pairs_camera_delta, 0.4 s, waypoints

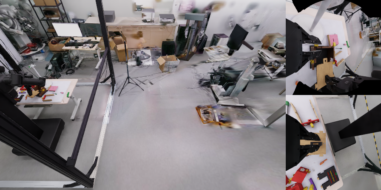R -1764 -21 2145, -11 87 47, -96 -23 19, 18. L -1770 -196 2277, 68 62 39, -29 71 -64, 30. Camera 1713, 0 -67 -74

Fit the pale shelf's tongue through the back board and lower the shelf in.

R: position x=-3 y=-3 z=+13 rotation rx=+0.4 ry=-0.1 rz=-0.7 grip=-18 | L: grip=-1
